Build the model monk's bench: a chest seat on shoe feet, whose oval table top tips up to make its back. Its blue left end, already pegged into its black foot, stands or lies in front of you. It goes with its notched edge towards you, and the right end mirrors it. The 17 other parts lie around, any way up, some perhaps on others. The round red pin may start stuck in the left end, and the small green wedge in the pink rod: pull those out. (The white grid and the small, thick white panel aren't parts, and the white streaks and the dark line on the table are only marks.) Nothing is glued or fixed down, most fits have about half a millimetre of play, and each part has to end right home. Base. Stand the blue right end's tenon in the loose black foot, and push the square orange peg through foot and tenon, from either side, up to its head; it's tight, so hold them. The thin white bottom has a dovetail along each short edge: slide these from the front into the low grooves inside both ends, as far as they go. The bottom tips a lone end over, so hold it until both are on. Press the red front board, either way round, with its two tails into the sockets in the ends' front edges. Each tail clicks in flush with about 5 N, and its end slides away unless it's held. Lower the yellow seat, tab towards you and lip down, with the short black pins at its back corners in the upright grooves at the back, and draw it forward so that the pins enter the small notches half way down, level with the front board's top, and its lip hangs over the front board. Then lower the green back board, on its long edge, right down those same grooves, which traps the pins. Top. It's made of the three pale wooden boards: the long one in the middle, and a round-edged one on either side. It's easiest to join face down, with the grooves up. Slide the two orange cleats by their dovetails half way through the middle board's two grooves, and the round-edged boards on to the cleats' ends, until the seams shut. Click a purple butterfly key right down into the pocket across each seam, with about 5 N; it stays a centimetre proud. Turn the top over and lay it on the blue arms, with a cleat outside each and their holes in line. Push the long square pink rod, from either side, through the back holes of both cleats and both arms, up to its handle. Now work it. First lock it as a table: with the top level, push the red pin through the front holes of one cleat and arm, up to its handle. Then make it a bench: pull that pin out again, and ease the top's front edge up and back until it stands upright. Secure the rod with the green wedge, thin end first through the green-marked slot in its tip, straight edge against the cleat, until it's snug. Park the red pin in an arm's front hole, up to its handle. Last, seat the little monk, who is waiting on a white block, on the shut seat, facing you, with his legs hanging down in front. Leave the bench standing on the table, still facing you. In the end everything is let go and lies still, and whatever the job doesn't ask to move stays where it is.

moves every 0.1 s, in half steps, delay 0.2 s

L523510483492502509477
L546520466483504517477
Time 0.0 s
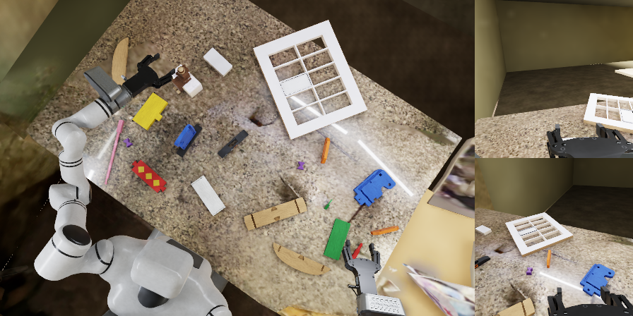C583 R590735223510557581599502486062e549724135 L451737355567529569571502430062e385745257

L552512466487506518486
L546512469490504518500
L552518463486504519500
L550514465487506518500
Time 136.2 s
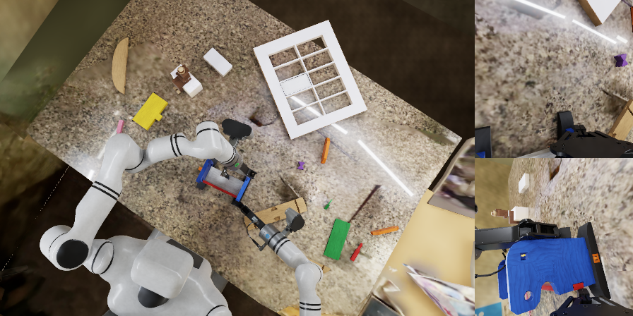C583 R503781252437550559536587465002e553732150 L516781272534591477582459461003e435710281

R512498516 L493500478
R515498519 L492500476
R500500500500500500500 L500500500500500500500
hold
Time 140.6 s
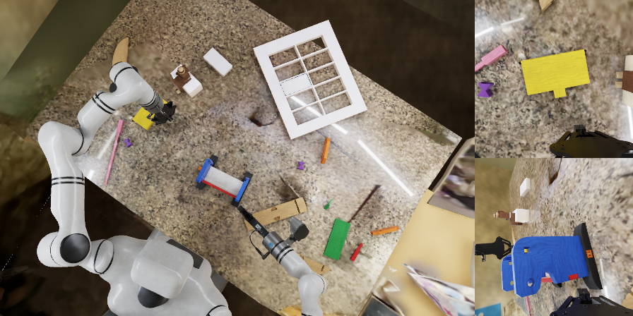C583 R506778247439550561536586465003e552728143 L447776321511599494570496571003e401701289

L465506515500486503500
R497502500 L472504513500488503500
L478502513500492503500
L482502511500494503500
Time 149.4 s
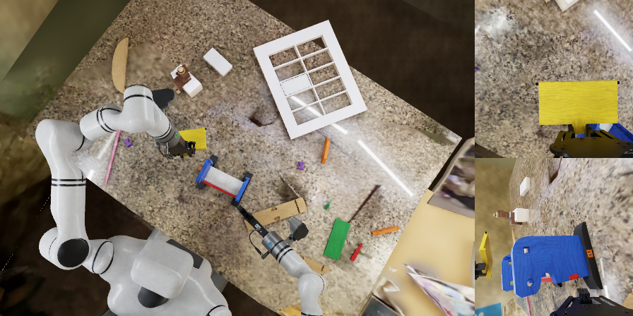C583 R506778247439550561536586465003e552729143 L468746285515597482599487509022e409687289

L542478447500526494490
L544480445501528493490e535478491
L545482441501530493490e539478489
L540482452501524493490
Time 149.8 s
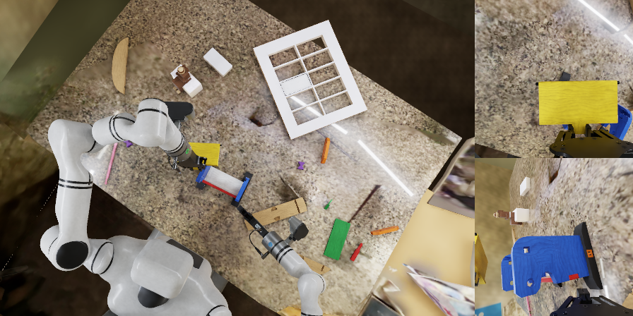C583 R506778247439550561536586465003e552729143 L476742275515597479598483491022e417685288

L534494456500526494490
L532500459500526494490
L530502460500522494490
L522508472501520496490
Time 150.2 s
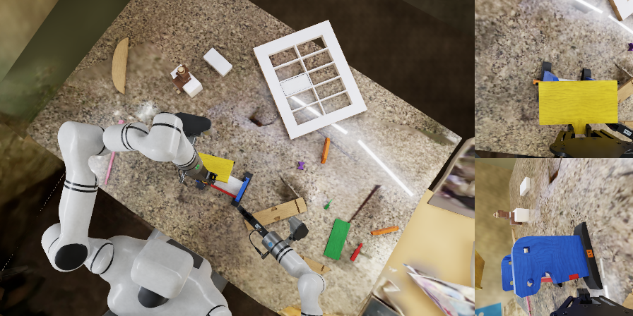C583 R506778247439550561536586465003e552729143 L483740265515596477594479473022e424683287

L517514481500516497490
L513514485500512497490
L512512487500510497490
L505512491499506499490
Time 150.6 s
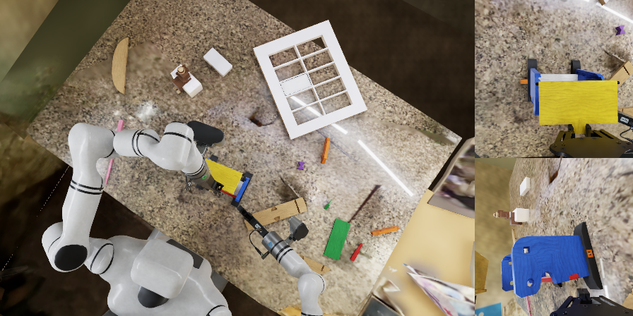C583 R506778247439550561536586465003e552729143 L487742260514596475589477461022e428684286

L503514497
L500516500
L501516499
L501512499
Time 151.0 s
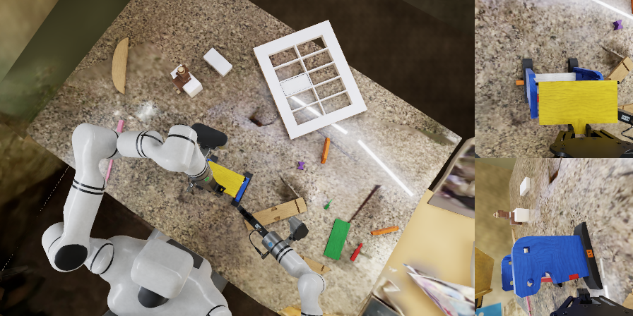C583 R506778247439550561536586465003e552729143 L488745259514596474588476458022e429686286

L501506499
L500500500
hold
hold
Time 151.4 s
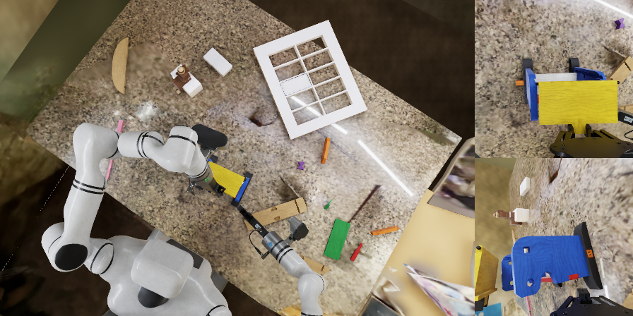C583 R506778247439550561536586465003e552729143 L488747259514595474587476458022e428687286

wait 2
L501506501
L501512501
L501510501501500499490
L501510499
L500514500
L500514500
L501512499
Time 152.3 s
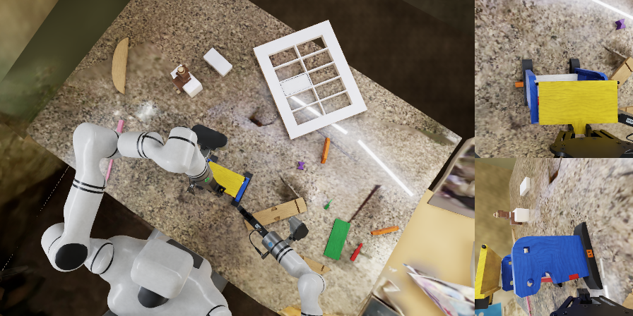C583 R506778247439550561536586465003e552729143 L488749259515596474587475458022e428689286

L501514499
L501512499
L500514500
L500516500
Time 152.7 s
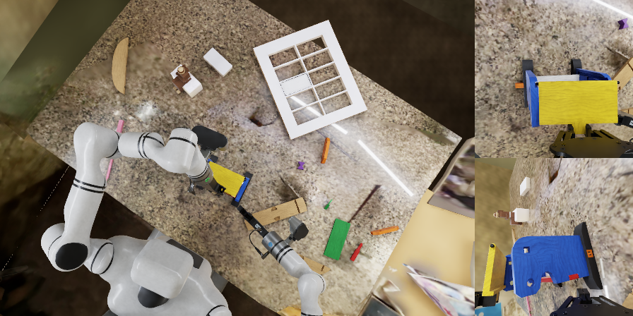C583 R506778247439550561536586465003e552729143 L488751259515596474587475458022e427690286

L499514499
L499512499
L500514500
L500514500
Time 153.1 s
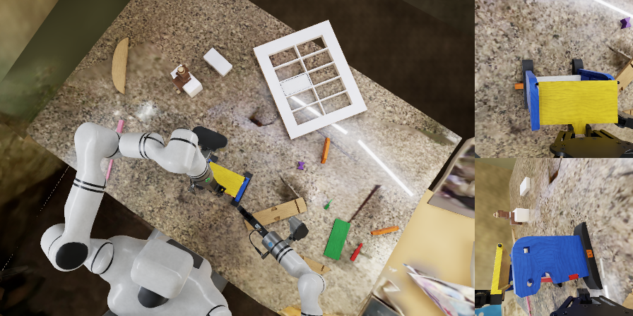C583 R506778247439550561536586465003e552729143 L488753259515595474587475458022e427692287

L499514499
L500516497
L501512499
L501512499503502505490
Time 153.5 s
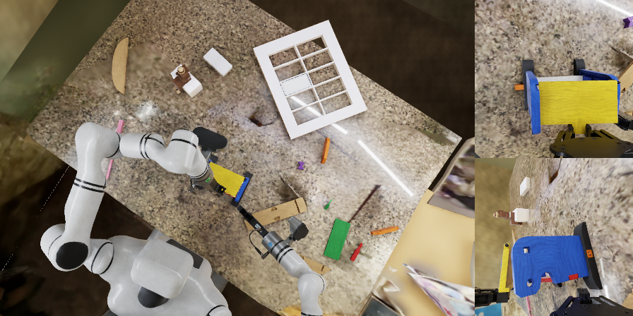C583 R506778247439550561536586465003e552729143 L488756259515596474587475458022e427693287

L501514499506500511490
L501510499505502510490
L501510499505502510490
L501514499505500512490
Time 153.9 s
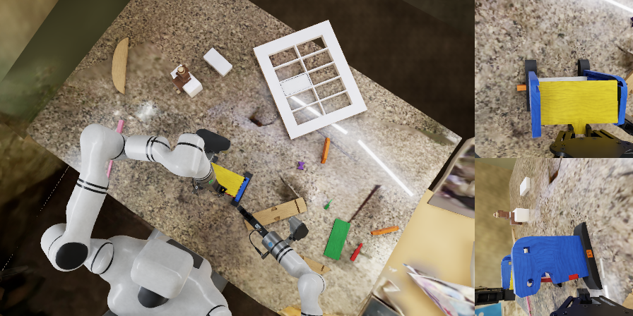C583 R506778247439550561536586465003e552729143 L488758259511597476588480458022e430693286

L501510496505500510490
L503510497505502510490
L501514499506502511490
L503510497505500510490
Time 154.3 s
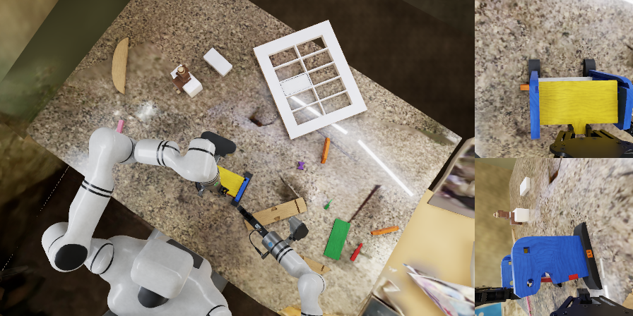C583 R506778247439550561536586465003e552729143 L488761259504598479590488457022e435692283

L503510497505500510490
L501512499508502512490
L501510499505502510490
L501510496
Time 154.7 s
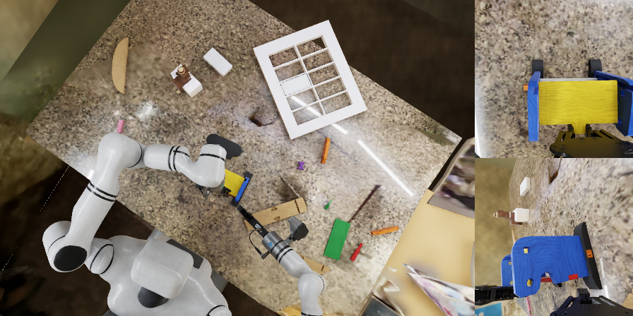C583 R506778247439550561536586465003e552729143 L489763259496598483590496457022e440691281

L500514497
L501512499
L500512500
L500514500
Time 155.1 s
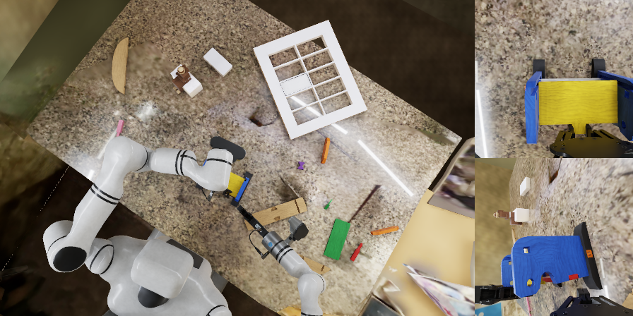C583 R506778247439550561536586465003e552729143 L489765259493599484590499456022e443692279

L500512497
L500512497
L501514499
L501512499
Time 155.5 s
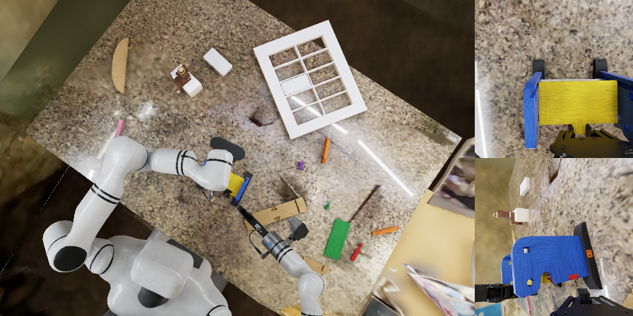C583 R506778247439550561536586465003e552729143 L489767259493599484590499457022e443693279

L501506499
hold
hold
hold
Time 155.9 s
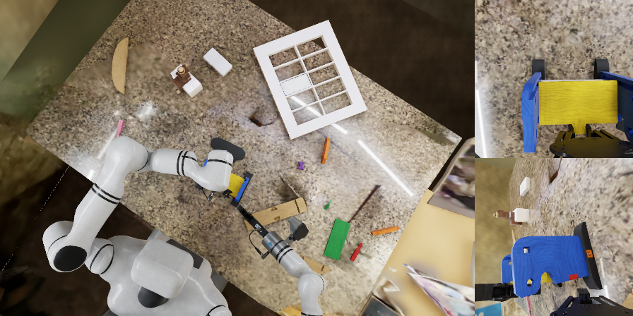C583 R506778247439550561536586465003e552729143 L489769259493599484590499457022e443694279

L499502499
hold
L497500497
L498500496
L497500495
L495500493
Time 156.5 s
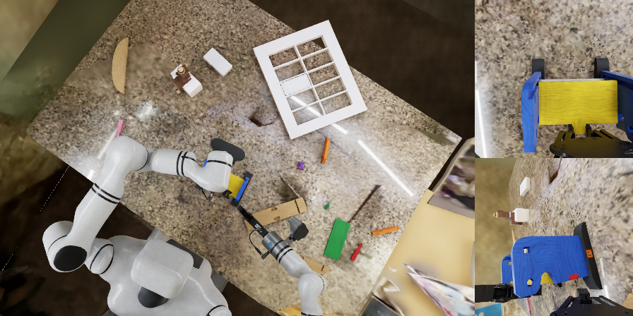C583 R506778247439550561536586465003e552729143 L488769258493599484590499456022e443694279

L495500493
L497498492
L497500492503500500490
L497504495505502497490
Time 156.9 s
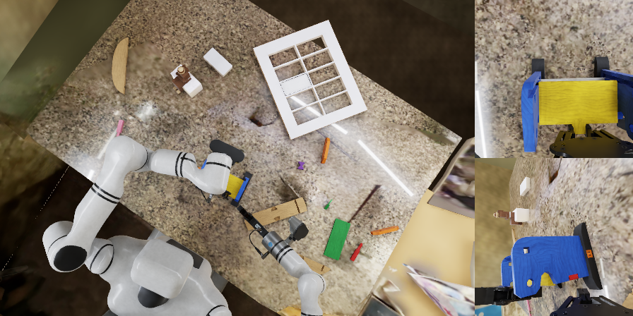C583 R506778247439550561536586465003e552729143 L488769258493599485590499456022e442694279

L499506499507502495490
L500504500507500495490
L500504500507500498490
L499504499507500498490
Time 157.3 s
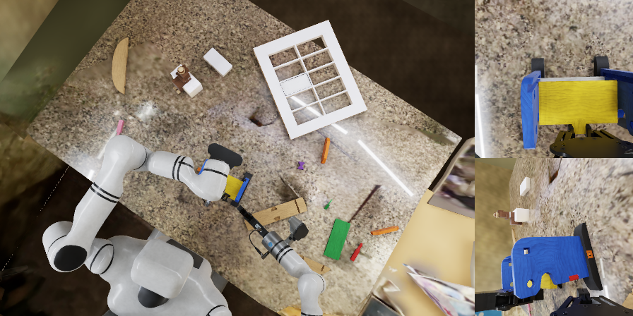C583 R506778247439550561536586465003e552729143 L487770257495599489590499456022e441694280

L499506499508500497490
L499506499507502495490
L499504501507502495490
L500506500508500497490
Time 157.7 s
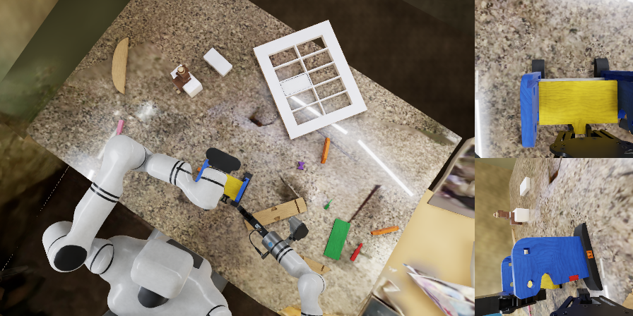C583 R506778247439550561536586465003e552729143 L487771256497600494590500456022e441695280

L499504499505500497490
hold
hold
hold
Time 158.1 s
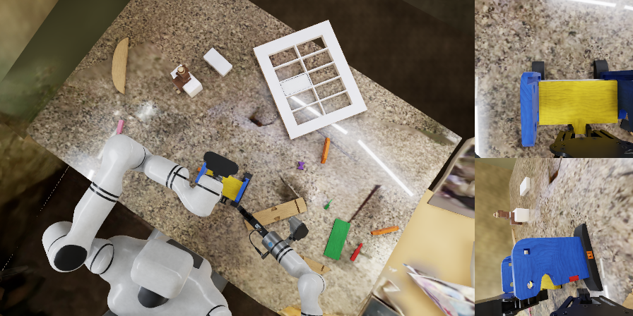C583 R506778247439550561536586465003e552729143 L487772256500600498590499456022e441695280

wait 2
L499500499500500500514
L499500499500500500511
L500500500500500500509
hold
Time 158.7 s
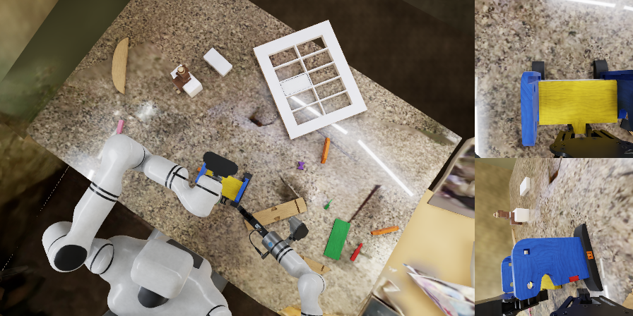C583 R506778247439550561536586465003e552729143 L487772256500600498590499456026e440695281

hold
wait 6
R530492497495496493540 L500484500
R558486493489492485540 L500468500
R576484493489490479540 L501458501
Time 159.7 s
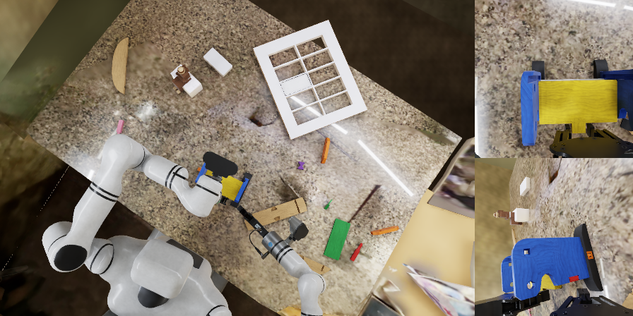C583 R506778246438551560537586465009e553728144 L487772256500600498590499456031e440694280

R545490492494492486527 L500474503
R546494493494494486515 L500484500
R560496487489492482505 L498486496
R577494491487492478500 L500484494
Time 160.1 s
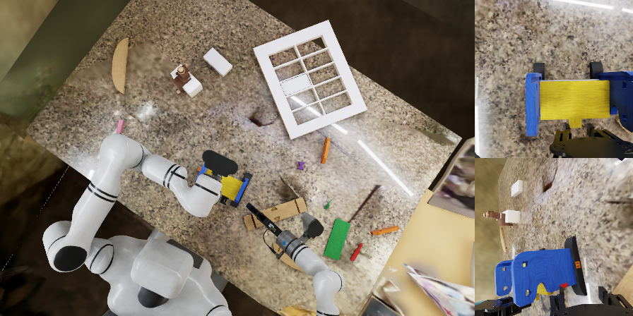C583 R518776245441561553547579462058e560720148 L487766256500600498590499456031e441691280

R546496493492494488500 L500490497
R548498494492494488500 L500494497
R562502488489492482500 L498494496
R576498490489492477500 L500492494
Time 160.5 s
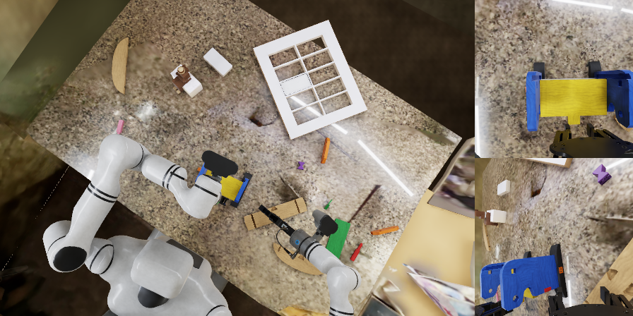C583 R529775243446571546558571459061e564712153 L487764256500600498590499456031e441690280

R544498493494496486500 L498494496
R546500493492496488500 L498494496
R562504488489492482500 L498494493
R576504490487492478500 L500492492
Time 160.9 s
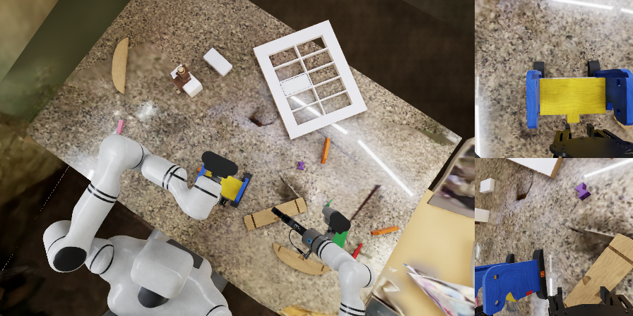C583 R540775241453579539567561457061e567707157 L487763255500600498590499456031e441689280

R544500493492494488500 L500496494
R546500493492494488500
R562504488489492482500 L498500496
R576504490487494478500 L498500496
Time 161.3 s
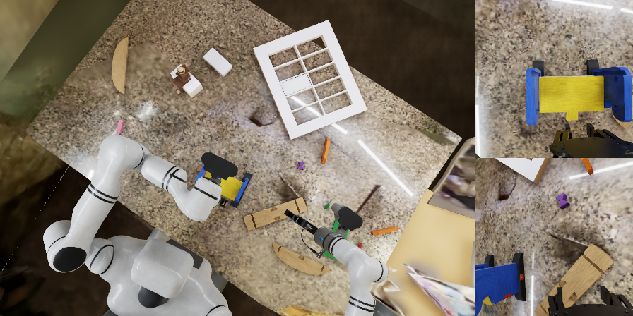C583 R552776239460586530575550457061e569702163 L487762254500600498590499456031e441689280

R542500495494496486500 L498500496
R544500493494496486500 L500502497
R562504488489492482500e500496533 L500504500
R576504487486492480500e501496541 L500506503
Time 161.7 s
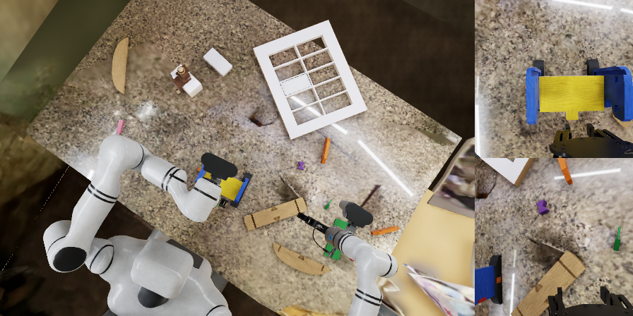C583 R563777237469592523582538457061e570699168 L487762254500600498590499456031e441689280

R538502496494496489500 L499506501
R539502495492496488500 L499506501
R560504490489492482500 L500506503
R566502492489492482500 L499506504
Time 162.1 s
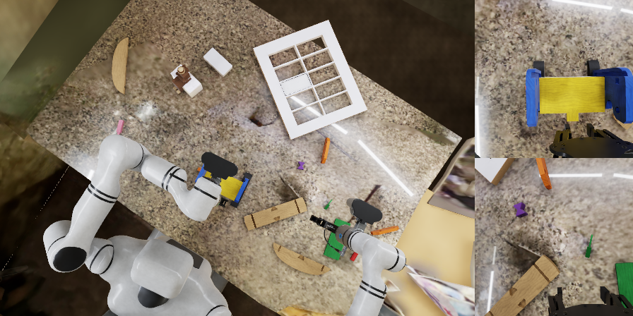C583 R575778234479597515588525459061e570698174 L487763255500600498590499456031e441689280

R541500496494496489500 L499506501
R532502497492496491500 L499506501
R535504494492496491500 L500504500
R530502497495496490500 L500504500
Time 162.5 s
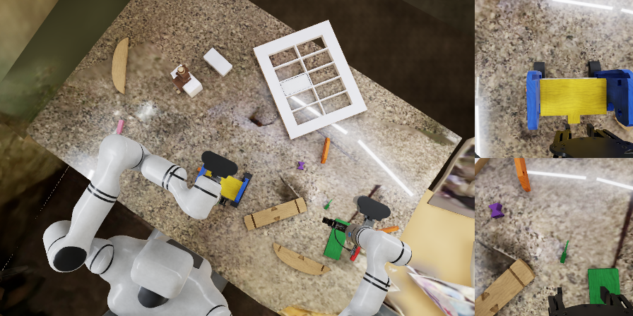C583 R586779232489599507591513461061e570697179 L487763256500600498590499456031e441690280

R524500497497498492500
R521500497497498495500 L499504501
R520500499497498495500
R514502499497498495500
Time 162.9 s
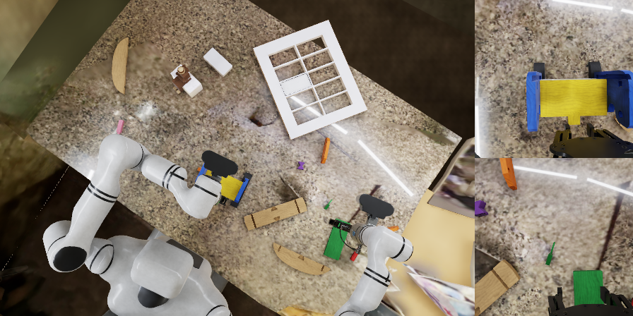C583 R591779231495600503593506463061e569696182 L487764256500600498590499456031e441690280

R511502499
R514502499497498497500 L500502500
R515500498497498495500
R507500501
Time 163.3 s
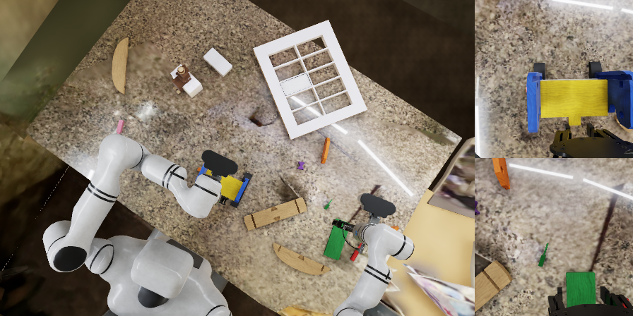C583 R594780231498600501593502464061e569696184 L487764256500600498590499456031e441690280

R504500501
hold
hold
hold
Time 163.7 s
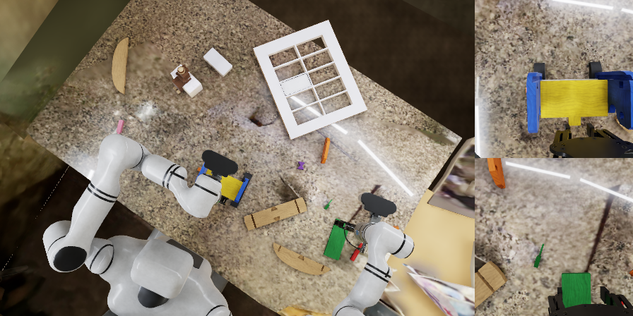C583 R596780230500600500594500465061e569696184 L487764256500600498590499456031e441690280

hold
R500506500
R500510500
R499514499
R499514499
R499514499
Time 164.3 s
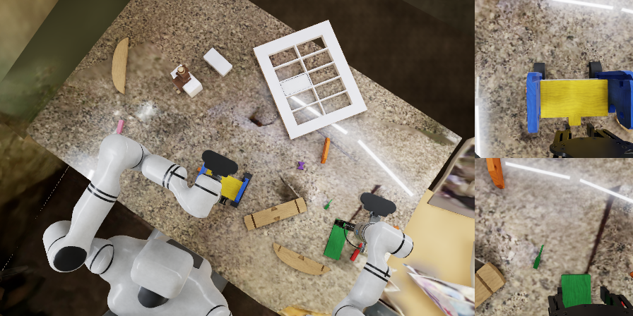C583 R596781231500600501594500465061e569696185 L487764256500600498590499456031e441690280

R499514499
R498514496
R498516496
R499514499
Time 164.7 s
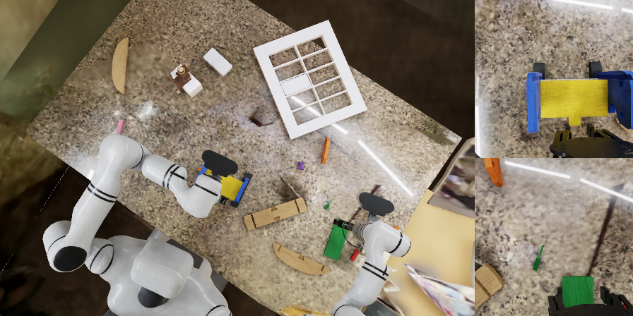C583 R596783231500600501594500465061e569698185 L487764256500600498590499456031e441690280

R499514499
R499514499
R500514497
R499514499
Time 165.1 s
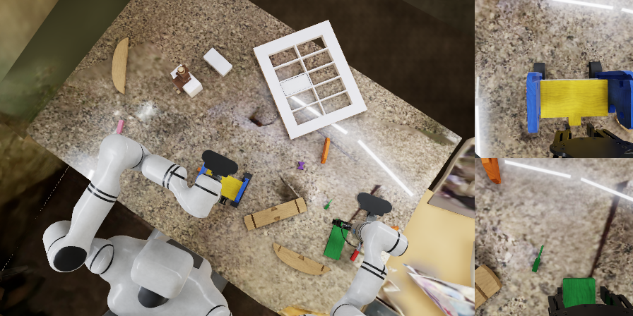C583 R596786231500600501594500465061e569699184 L487764256500600498590499456031e441690280

R500514497
R500512497
R501514499
R501514499
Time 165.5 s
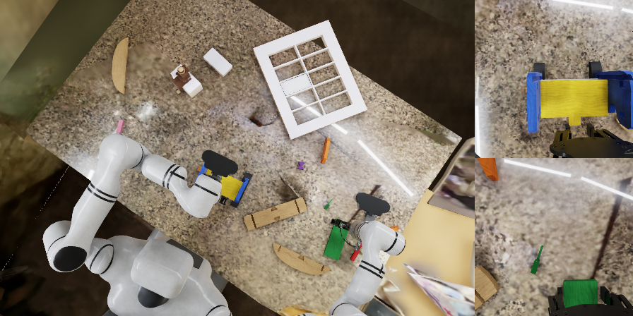C583 R596788231500600501594500465061e568700185 L487764256500600498590499456031e441690280

R499514499
R499508499
R500504497
hold
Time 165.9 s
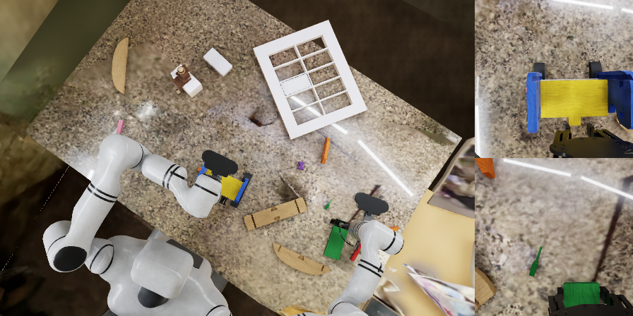C583 R596791231500600500594500465061e568702185 L487764256500600498590499456031e441690280

hold
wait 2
R500500500499500501460
R500500500499500501460
R497498500500500500460
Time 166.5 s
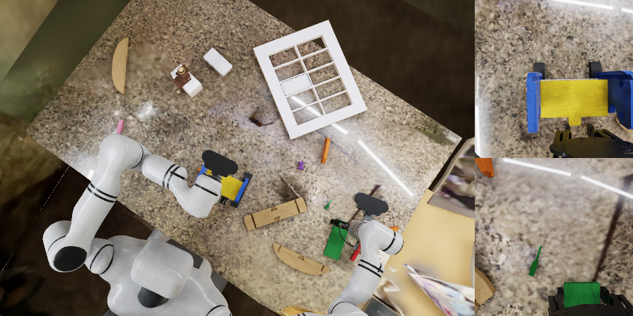C583 R596791230500600500594500465057e568702185 L487764256500600498590499456031e441690280

R497498500500498500460
R500500500500500500460
hold
hold
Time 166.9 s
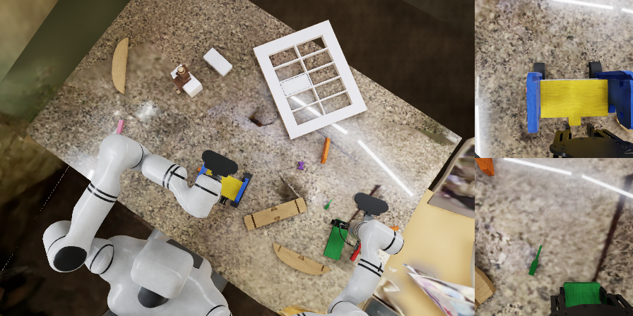C583 R596791230500600500594500465053e568702185 L487764256500600498590499456031e441690280

hold
hold
R499474501 L507478504495508493490
R499450501 L514454505492516485490
R488430508510506507490 L519444509490516481493
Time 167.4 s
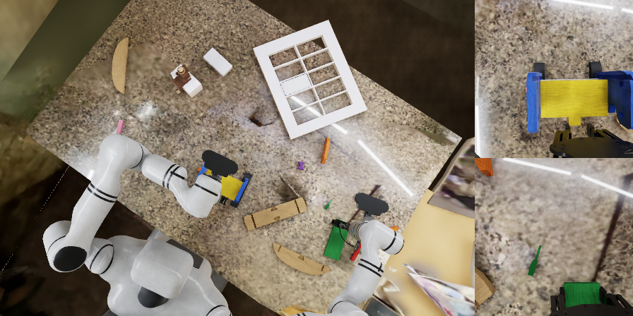C583 R596790230500600500594500465053e568701185 L487764256501600497589498455030e440690280

R475426510518512510490 L519446509490518481500
R466434508519514512490 L522454506492514482500
R458444508518514513490 L521460503492512485500
R462456506515512511490 L517470502492510488500
